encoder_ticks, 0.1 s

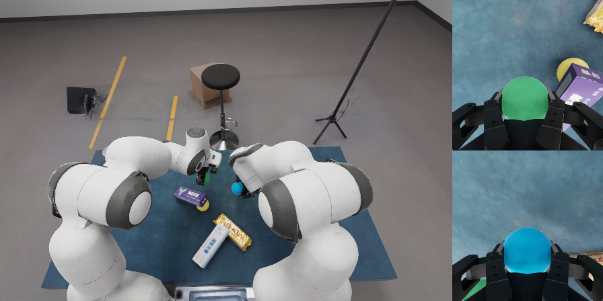R joints 1 6 13 -148 67 155 -23, 442 -110 98, 14 46 -88, -92 -26 -29, 48. L joints -10 13 -11 -131 6 144 32, 492 53 121, 1 1 -100, -97 23 0, 49. Camera -90 -65 1069, 62 1 -79, -2 -100 -3
2055,2119,2201,360,2816,3816,1788,48,1931,2197,1918,553,2112,3687,2417,49

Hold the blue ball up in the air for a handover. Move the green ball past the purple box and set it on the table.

2034,2068,2200,350,2918,3697,1585,8,1971,2106,1921,445,2071,3705,2501,9
